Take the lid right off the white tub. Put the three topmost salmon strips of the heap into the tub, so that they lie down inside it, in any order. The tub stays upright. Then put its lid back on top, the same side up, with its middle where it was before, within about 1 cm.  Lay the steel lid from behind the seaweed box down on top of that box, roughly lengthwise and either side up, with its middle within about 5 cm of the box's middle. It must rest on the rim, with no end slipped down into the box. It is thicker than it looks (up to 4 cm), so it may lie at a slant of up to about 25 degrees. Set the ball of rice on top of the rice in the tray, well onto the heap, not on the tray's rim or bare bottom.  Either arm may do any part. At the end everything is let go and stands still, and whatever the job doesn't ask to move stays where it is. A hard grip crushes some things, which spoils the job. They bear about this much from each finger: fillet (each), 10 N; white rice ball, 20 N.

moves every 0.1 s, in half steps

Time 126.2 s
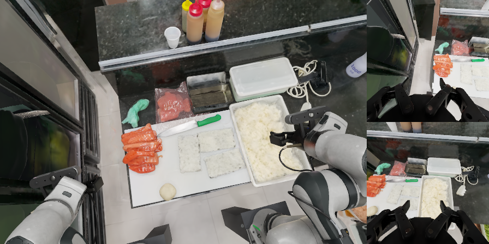C571 R588693308489588546596498527089e615644159 L414694263489589545596498527089e472642125

L507504511501500498477
L517508520499500496477
L539518550499502491480
L563528580500502485490
L590538616500504479500
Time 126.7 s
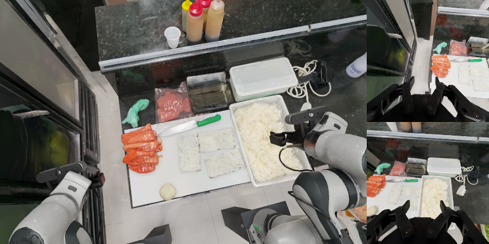C571 R588693308489588546596498527089e615644159 L418697268493589545597495526066e468638128

L606548638498504474500
L614552653496504472500
L615552662495504469500
L614552665493504469500
L613554667493504469500
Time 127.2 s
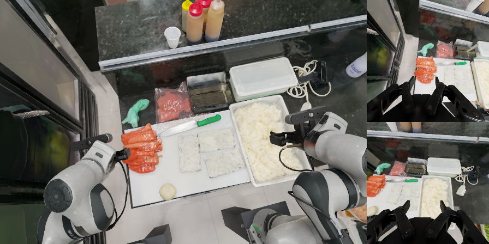C571 R588693308489588546596498527089e615644159 L439706291510589544596479521066e455622149

L615554670494502471500
L615554670494502471500
L615554670496502472500
L612554671496504472500
L613552669499506470500
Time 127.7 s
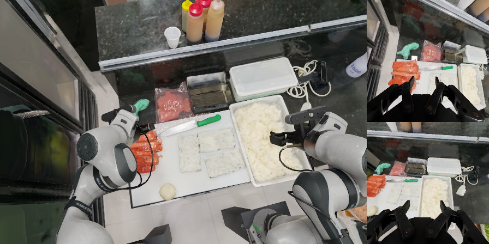C571 R588693308489588546596498527089e615644159 L461717318527588540591463520066e450615182

L611552669501506471500
L616550666501504469500
L623548662504504468500
L633544657507504464500
L643540651508504461500
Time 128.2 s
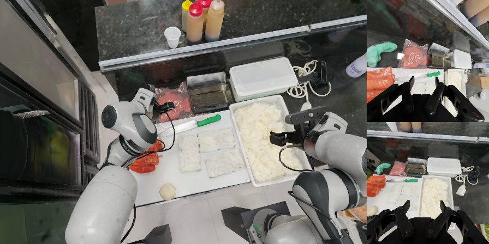C571 R588693308489588546596498527089e615644159 L483726343545580540582445519066e453621212

L650536643509504457500
L656530637510504455500
L661526630511502451500
L664522624512502447500
L666516619515500444500
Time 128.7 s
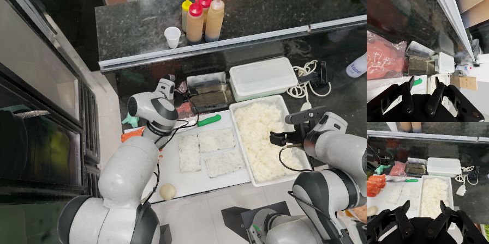C571 R588693308489588546596498527089e615644159 L512734362564563543564425515066e458635234

L667512615516500442500
L669510611518498441500
L669508609518498441500
L652506604517496445500
L637504599516496448500
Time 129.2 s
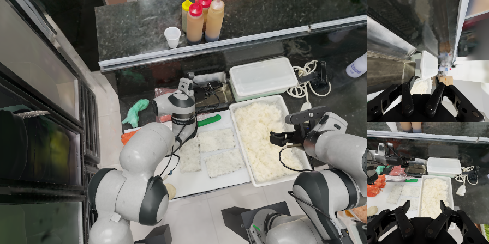C571 R588693308489588546596498527089e615644159 L543739376581536546536407509066e461655250

L600498583515494459500
L572494571514494469500
L541486550510496480500
L522480536509496486500
L511476526507498492500
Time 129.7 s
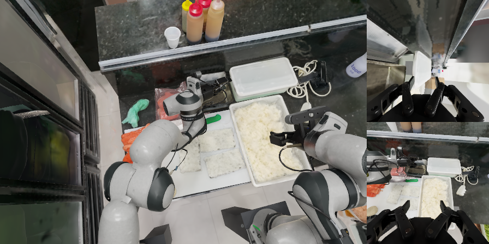C571 R588693308489588546596498527089e615644159 L553741384584523549523403506066e465669257

L509476519506498494500
L508480513504500493500
L510484509504500495500
L508490507
L505494504
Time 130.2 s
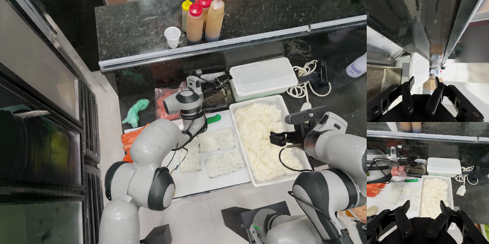C571 R588693308489588546596498527089e615644159 L554739386584520550521402505066e465670257

L503496503
hold
hold
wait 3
L506512500
L514524502
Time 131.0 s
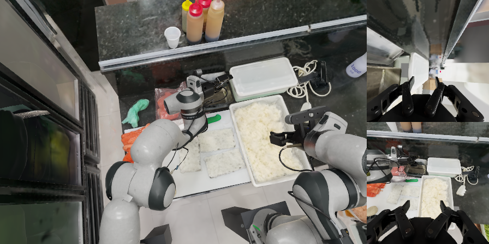C571 R588693308489588546596498527089e615644159 L554738386584520550520402504066e465671257

L531552508
L546574512500498500500
L551572518
L550562522
L540538525
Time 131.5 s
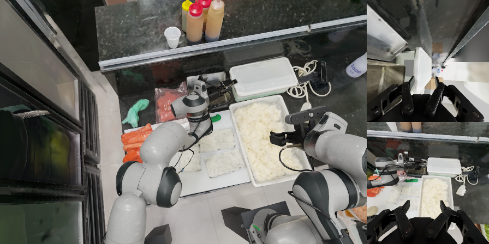C571 R588693308489588546596498527089e615644159 L562748386585518549519402505066e470681259

L533520527501494504500
L526508525501494504500
L520504523499494504500
L509504518496496505500
L502508515496496505500
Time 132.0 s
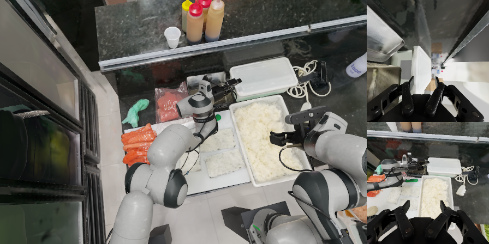C571 R588693308489588546596498527089e615644159 L568750388585517550518402502066e475689259

L497508510494498505500
L498508508494498505500
L498508506494498506500
L499508504494498506500
L499502502496498505500
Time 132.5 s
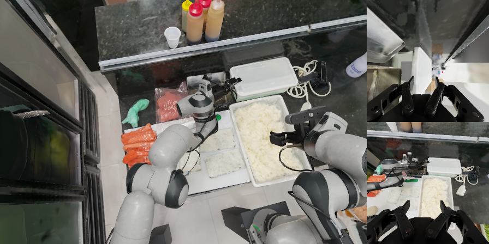C571 R588693308489588546596498527089e615644159 L568750389584518551519402503066e476690258

L499496502
L498486499
L498478499
L499470497
L499464496
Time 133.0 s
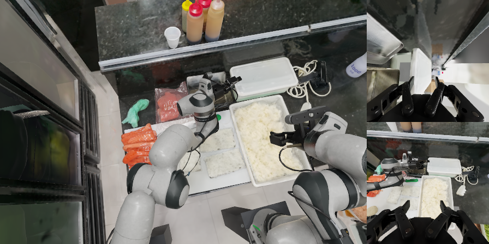C571 R588693308489588546596498527089e615644159 L568749390584518552519402503066e476690258

L500464494
L500462494
L500464492
L499466491
L502472492
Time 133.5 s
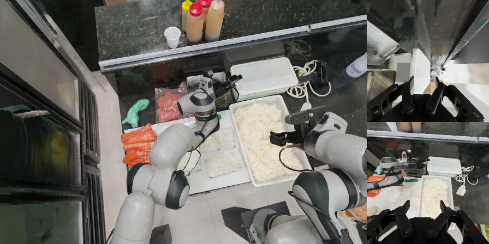C571 R588693308489588546596498527089e615644159 L568746391583518552519402503066e476688258

L505482491
L511490491
L517492493
L519490493
L518492497
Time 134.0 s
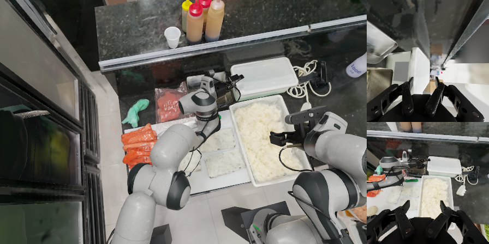C571 R588693308489588546596498527089e615644159 L570745390584519551520402504066e477688258

L513494498497502501460
L506496500497500501460
L502500501497500501460
L497500501500500500460
L497502501500500500460
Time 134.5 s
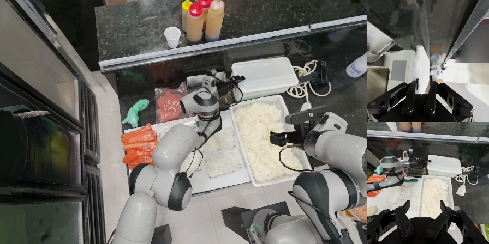C571 R588693308489588546596498527089e615644159 L572744390584519551520402504028e478688257

L497502501500500500467
L497500501500500500476
L497500501500500500486
L497500501500500500495
L498504499500500500495
